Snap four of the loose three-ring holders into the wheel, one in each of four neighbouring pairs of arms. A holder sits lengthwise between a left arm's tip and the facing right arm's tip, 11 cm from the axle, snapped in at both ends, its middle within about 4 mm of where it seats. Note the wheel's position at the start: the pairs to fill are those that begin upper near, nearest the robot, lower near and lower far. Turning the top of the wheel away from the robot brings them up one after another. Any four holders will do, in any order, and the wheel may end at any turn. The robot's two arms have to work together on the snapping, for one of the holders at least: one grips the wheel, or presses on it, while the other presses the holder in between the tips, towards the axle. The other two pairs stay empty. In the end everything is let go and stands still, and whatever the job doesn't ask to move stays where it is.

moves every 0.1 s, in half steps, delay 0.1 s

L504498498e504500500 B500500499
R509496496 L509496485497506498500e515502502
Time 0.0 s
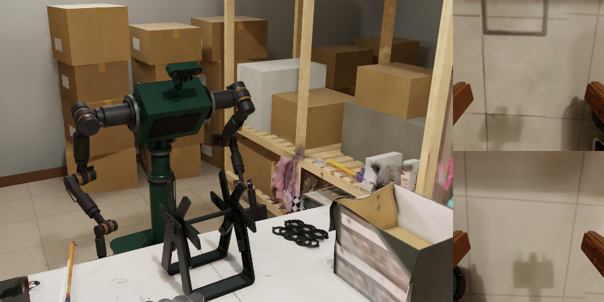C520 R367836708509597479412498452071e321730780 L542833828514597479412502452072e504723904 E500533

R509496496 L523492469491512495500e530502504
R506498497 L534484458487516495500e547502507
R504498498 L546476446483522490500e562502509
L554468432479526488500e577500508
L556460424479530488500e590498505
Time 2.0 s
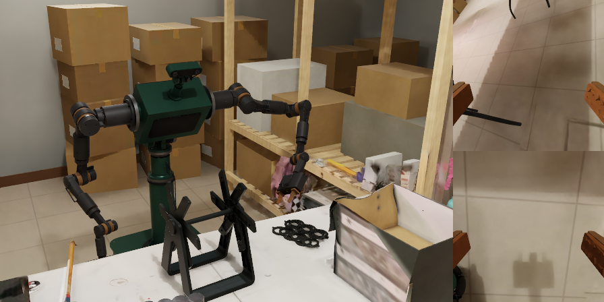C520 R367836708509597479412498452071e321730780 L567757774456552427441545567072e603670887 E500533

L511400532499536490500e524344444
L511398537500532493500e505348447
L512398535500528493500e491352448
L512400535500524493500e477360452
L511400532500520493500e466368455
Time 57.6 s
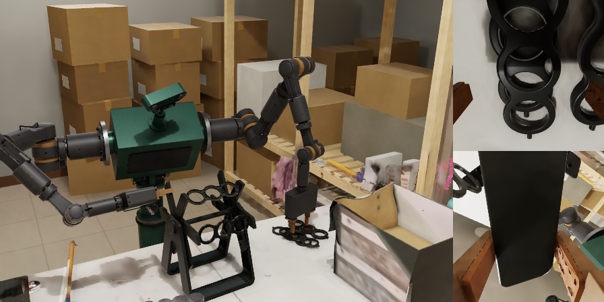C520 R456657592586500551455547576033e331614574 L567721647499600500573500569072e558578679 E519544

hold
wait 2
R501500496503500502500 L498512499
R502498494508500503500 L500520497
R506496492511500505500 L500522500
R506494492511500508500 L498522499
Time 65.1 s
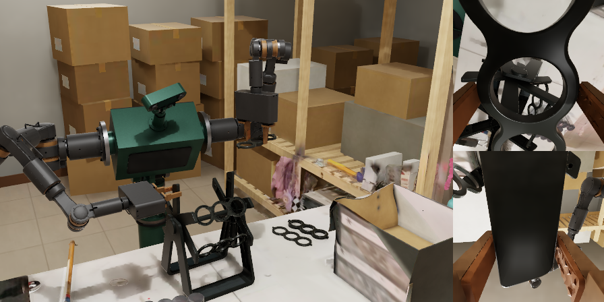C520 R463652581586500551449494586033e342612575 L523626617503600494575494434059e532564697 E519544

L358546396501528496490e391566385
L334566406502536497490e387582390
L347570432502534497490e404582414
L395554464501524498490e439556451
L458526490501510498490e476522483
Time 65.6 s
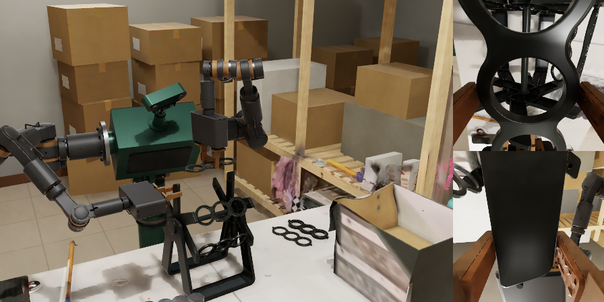C520 R464652581586500551449494586033e342612574 L485638593502600494554493416059e506581671 E519544

L494506498
hold
hold
hold
L500510500
L501518498
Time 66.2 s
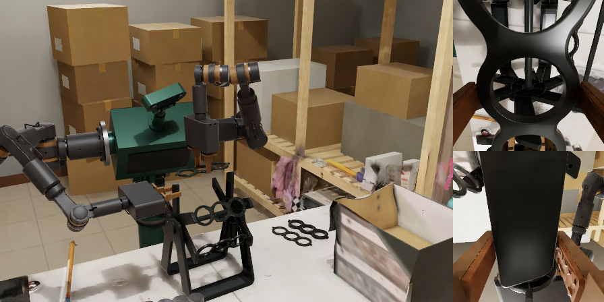C520 R463652580586500551449494586033e342612575 L482640592503600494552493415059e503583669 E519544

L503518500
L503514500500502500490
L501514498
L500518500
L500518500
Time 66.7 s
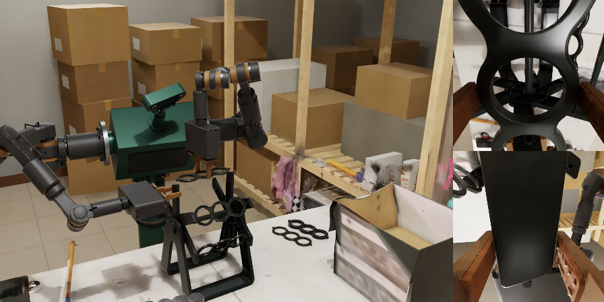C520 R463652580586500551449494586033e342612575 L482644592502600494551494414059e503583670 E519544

L500512500
L500510500
L501512498
L501512498
L500510500
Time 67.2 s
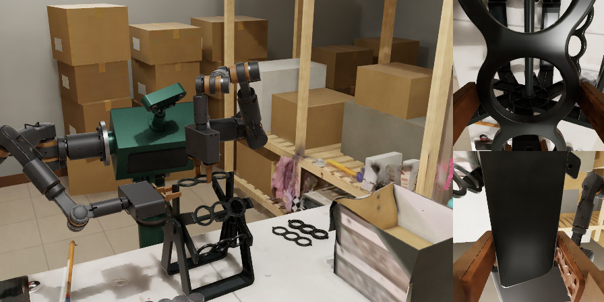C520 R463652580586500551449494586033e342612575 L482648592503600494551494414059e503583670 E519544

L500510500
L500508500
L500508500
L500508500
L500506500
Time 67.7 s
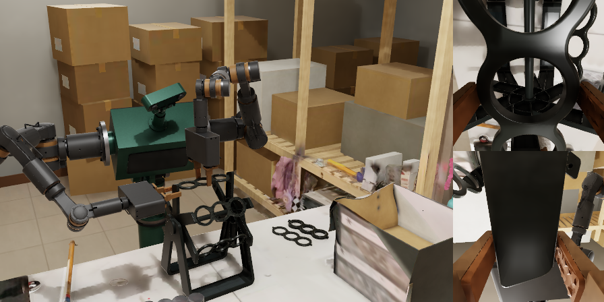C520 R463652580586500551449494586033e342612575 L482650592502600494551494414059e503582670 E519544

L500506500
L500506500
L500506500
L500506500
L500506500
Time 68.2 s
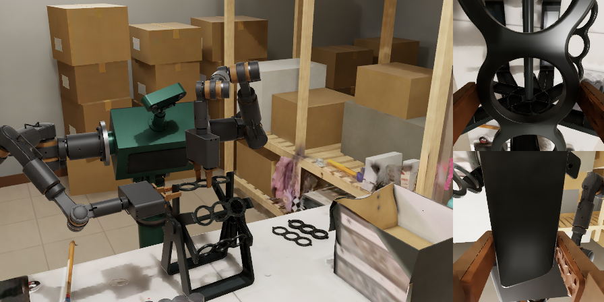C520 R463652580586500551449494586033e342612575 L482651591502600494550493414059e503582670 E519544

L500506500
L500506500
L500506500
L501506498
L501506498
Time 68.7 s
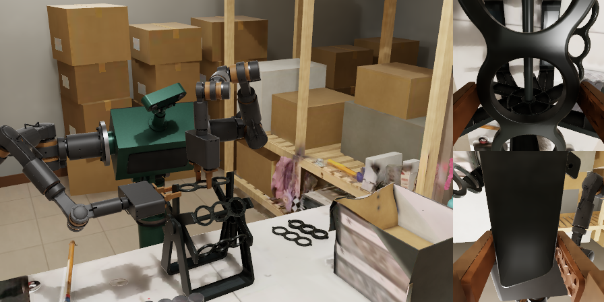C520 R463652580586500551449494586033e342612575 L482652591502600493550493414059e503582670 E519544

L502506501
L502504501
hold
hold
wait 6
L500504500502500501514
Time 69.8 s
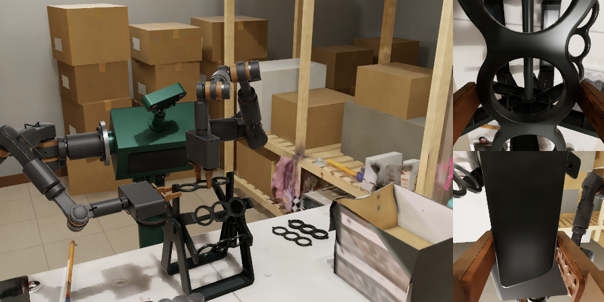C520 R463652580586500551449494586033e342612575 L482652591502600493550493414059e503582671 E519544

L500504500502500501514
L500506500500500500512
L500502500
hold
hold
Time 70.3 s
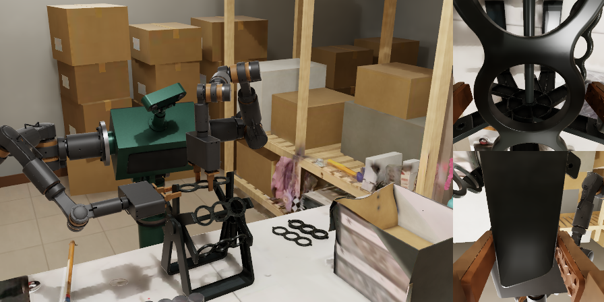C520 R463652580586500551449494586033e342612575 L482653591502600494550494414072e503582670 E519544

hold
L500492500
L500484503
L504472505
L508460506
L524446517
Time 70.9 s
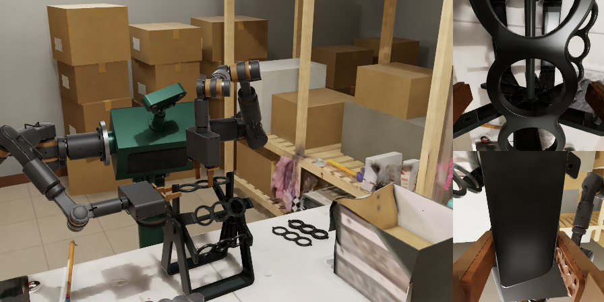C520 R463652580586500551449494586033e342612575 L482649592502600494550494414072e504581672 E519544

L540436531
L549436538
L556444542
L556446545
L556448545
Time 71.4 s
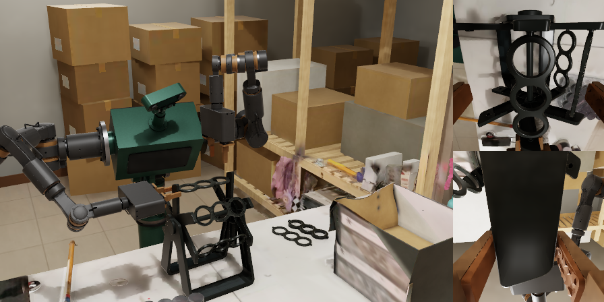C520 R463652580586500551449494586033e342612575 L493634600502600494551493414072e510573679 E519544

L548458536
L536468528
L523478519
L515486513
L508494506
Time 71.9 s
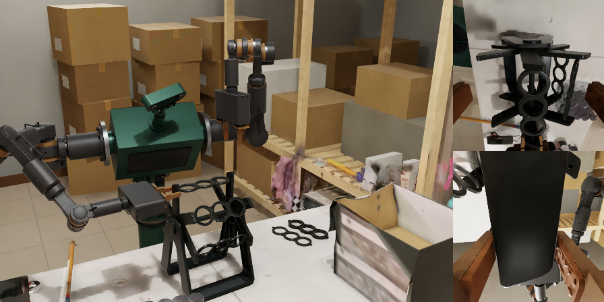C520 R463652580586500551449494586033e342612575 L505624610502600493551493414072e517567689 E519544

hold
hold
hold
L507506497502496501500e502502497
L521518491500488500500e508502496
L539536483499480502500e515502496
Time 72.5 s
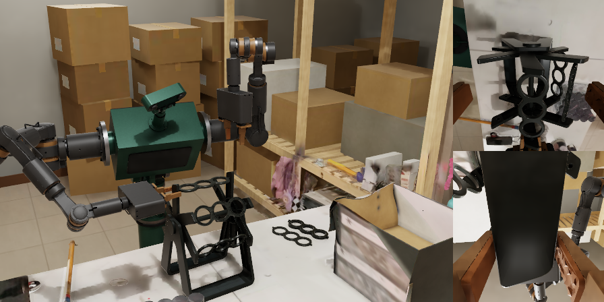C520 R463652580586500551449494586033e342612575 L507624610502600494553493415072e518567690 E519544

L555556478499470504500e523502492
L573572476498460503500e528504488
L588590479498454503500e533504489
L597604488499450504500e538506485
L604618503501444506500e543508484
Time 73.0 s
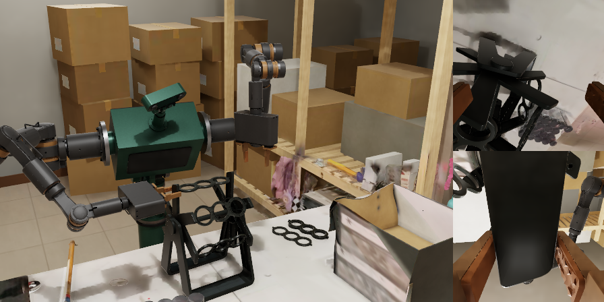C520 R463652580586500551449494586033e342612575 L523640604502600492576493435072e524567688 E519544

L606628514501440506500e547510482
L600636532502440504500e549512483
L593640549502438504500e550514484
L583638566504438505500e552514485
L569634579504440505500e552516485
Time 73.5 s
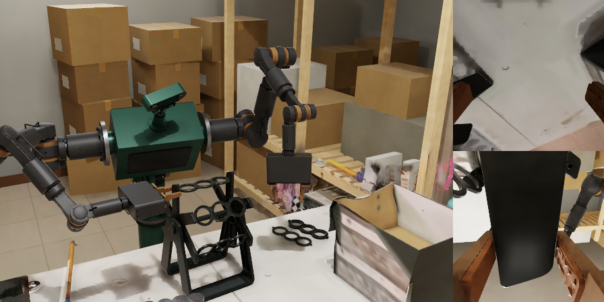C520 R463652580586500551449494586033e342612575 L552678611503600493600496493072e537570684 E519544

L551628590505442506500e551518487
L536616594504444505500e548518488
L519604597504446505500e546518491
L504588594505452506500e543518491
L495574587507458505500e537518492
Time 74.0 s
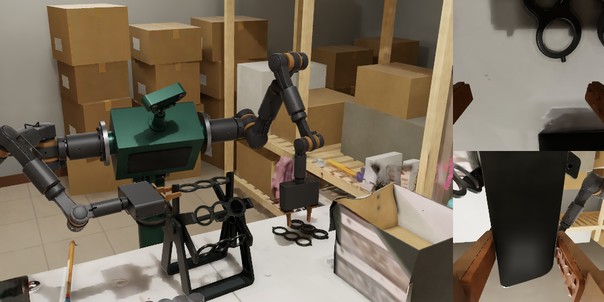C520 R463652580586500551449494586033e342612575 L563710635502600497589500546072e550574681 E519544

L491558575505464503500e532516493
L487542560502472504500e525512496
L489530544502478501500e518510498
L491516526502488501500e511506498
L496506509e506502499
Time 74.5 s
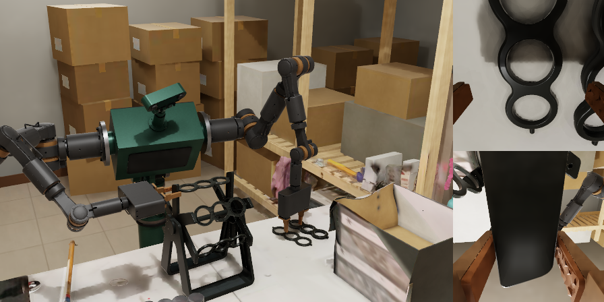C520 R463652580586500551449494586033e342612575 L561722651500600500573500568072e557578680 E519544

hold
hold
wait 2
R505500493508500503500 L500510500
R509500487514500508500 L500518500
R511502481517500510500 L499520502
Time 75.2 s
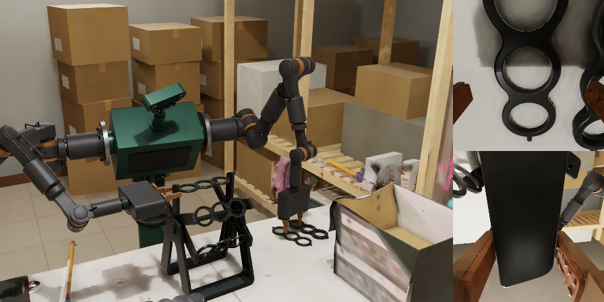C520 R463652580586501551449492586033e342612575 L561723652500600500573500569072e558578679 E519544

R512502479521500512500 L499522502502498501500
R512504479522500513500 L499522502
R512506479521500512500 L502520501
R514506480521500512500 L502516501
R515506479521500512500 L499516502
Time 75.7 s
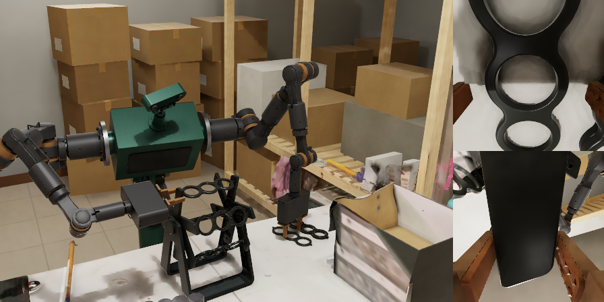C520 R467652574586500551452467581033e348614574 L561729652499600501572500569072e561583676 E519544

R512508479521500512500 L499512502
R512510479521500512500 L499510502
R514512480522500513500 L500508500
R513512482522500513500 L499506502
R511512481521500512500 L500502500500500500460
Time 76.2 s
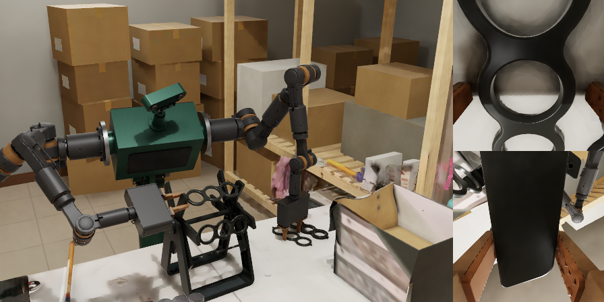C520 R470654569586500551457445572033e353617574 L560732652499600501572500569072e562585674 E519544

R510512483521500512500 L500500500500500500460
R507508490513500506500 L500500500500500500460
R507510490511500505500 L500502500500500500460
R508512489516500509500 L499502502500500500460
R507510490513500509500 L499500502500500500460
